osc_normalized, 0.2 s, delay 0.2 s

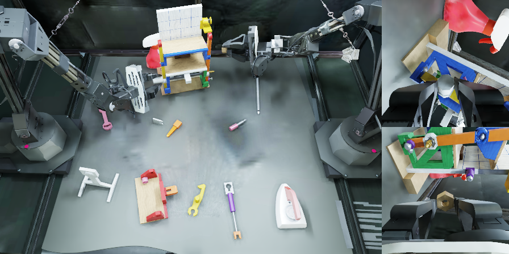R 337 -99 118, 16 96 -23, 6 22 97, 24. L 220 128 84, 76 -54 -35, 49 12 87, 19. Camera -428 0 810, 54 2 -84, 2 -100 -1

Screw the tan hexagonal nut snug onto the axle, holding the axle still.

[-0.130, 0.012, -0.050, 0.130, 0.015, 0.190, 1.00, 0.000, 0.000, 0.000, 0.000, 0.000, 0.000, 1.00]
